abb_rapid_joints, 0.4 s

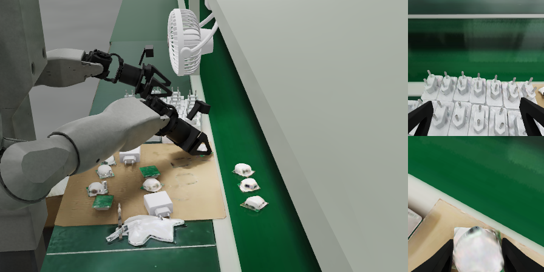R joints -21 -27 61 97 -54 -33 -33, 532 55 20, 63 35 -69, 48 -88 0, 48. L joints -31 3 2 -125 4 26 -1, 443 235 133, 93 -1 -37, -1 -100 0, 89. Camera 423 -1192 678, 8 89 -44, 100 -9 0
T_ROB_R: MoveAbsJ [-21.2,-27.0,61.0,97.1,-53.6,-33.2,-33.0], vmax, fine, tool0;
T_ROB_R: g_MoveTo 48.1;
T_ROB_L: MoveAbsJ [-31.5,3.1,1.8,-125.2,4.0,25.6,-0.6], vmax, fine, tool0;
T_ROB_L: g_MoveTo 89.0;

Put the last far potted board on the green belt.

T_ROB_R: MoveAbsJ [-20.9,-28.9,60.9,100.8,-51.6,-29.5,-33.0], vmax, fine, tool0;
T_ROB_R: g_MoveTo 42.1;
